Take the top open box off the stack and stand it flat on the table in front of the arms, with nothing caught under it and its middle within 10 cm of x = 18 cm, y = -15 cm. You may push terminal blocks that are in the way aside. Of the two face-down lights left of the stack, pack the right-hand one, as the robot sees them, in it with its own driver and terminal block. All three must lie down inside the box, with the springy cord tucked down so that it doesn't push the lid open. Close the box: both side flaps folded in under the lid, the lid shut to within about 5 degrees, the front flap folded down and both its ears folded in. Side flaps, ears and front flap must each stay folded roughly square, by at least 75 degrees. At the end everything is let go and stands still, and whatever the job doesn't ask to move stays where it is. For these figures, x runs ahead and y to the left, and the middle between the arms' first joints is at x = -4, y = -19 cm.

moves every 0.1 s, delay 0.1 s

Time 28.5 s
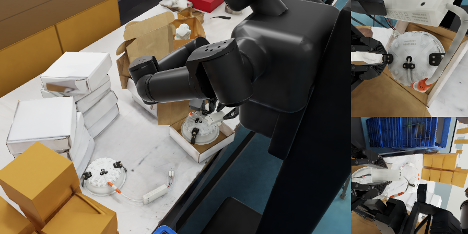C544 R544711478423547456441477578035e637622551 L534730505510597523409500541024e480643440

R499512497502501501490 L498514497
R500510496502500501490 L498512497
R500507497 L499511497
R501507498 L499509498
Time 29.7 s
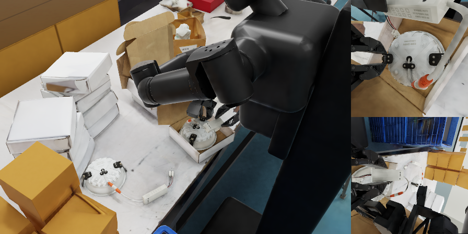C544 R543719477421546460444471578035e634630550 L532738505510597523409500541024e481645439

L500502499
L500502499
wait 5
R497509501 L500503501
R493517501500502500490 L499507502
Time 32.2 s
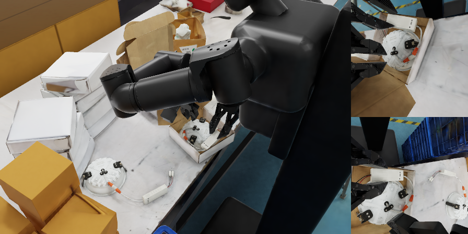C544 R541735473463586465432500573035e616644550 L516727491520594528416502554016e463634417

R500506500500501495490 L484500488501502499493
R500505501500501496490 L486499490501502500500
R501505501500500496490 L489499493
R500504501500500497490 L491500494501501500500
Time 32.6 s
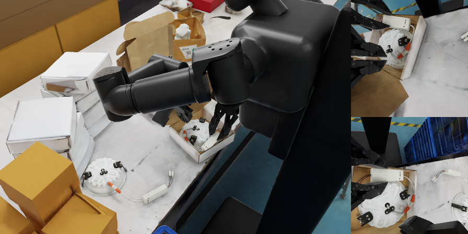C544 R540737473468588466432504574035e613647549 L511727487523593529418502557007e460631410

R500504501500500497490 L493500495
R501504501 L494500495501501499500
R500503501501501497490 L495500496
R501503501501501497490 L494500495
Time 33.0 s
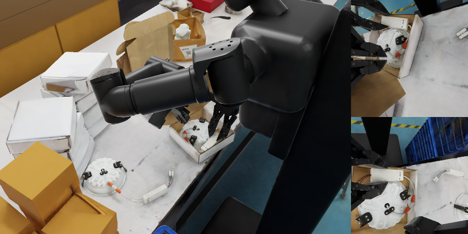C544 R540738473471590467433506574035e611648548 L509727485524592530419502559007e459629407

R499502500 L494499495500501500500
R501502501 L496499497
R501502501 L497500499
R501502501
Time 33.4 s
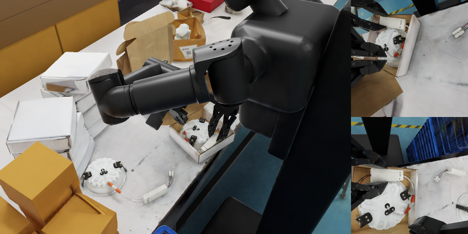C544 R540738473472590467433506574035e610649548 L507727484525592530420502560007e459628405

R501502501
hold
hold
hold
R500499500500500499514 L488500491503504498494
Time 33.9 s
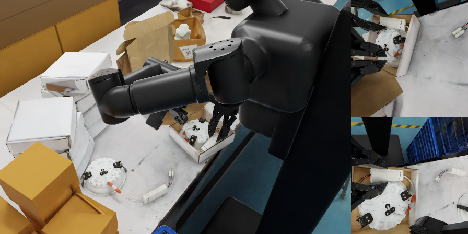C544 R540739473472590467433506574035e610649548 L507727484525592530420502560007e458627404

R500498500500500499511 L477500482505508496494
R499495500500500500511 L473500477504508496500
R501492499500500500505 L478497483505508496500
R505481505498500503500 L483495488505508496500
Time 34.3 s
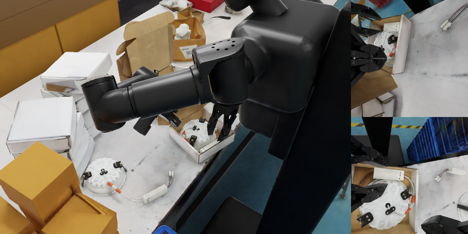C544 R540738473473591467433507574045e610648548 L501726479534588533428502569000e457623393

R509472512497501506500 L485494489505508496500
R509481511498501503500 L491496495503505498500
R509482512497502504507 L492497496502503499500
R506477516496502507507 L497493498503506498500
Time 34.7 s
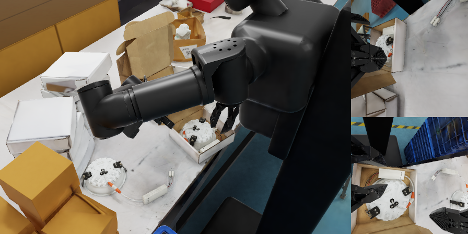C544 R542729476467587464434506575047e618640552 L497724476542584534435501576000e457620386

R511479520497502506506 L494494496503505498500
R508488511498502503500 L496497498502502499500
R507491508498501502506 L497498498
R505489506498501504505 L499497499
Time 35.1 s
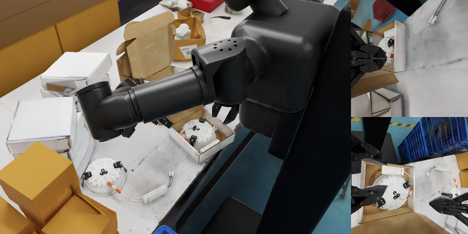C544 R544722482459583462436503577054e628628554 L496722475545582535439500580000e458619383

R506490509499501503500 L499496499
R507492506498501502500 L499496499
R504493505 L499497499
R505495504499501501500 L500498500
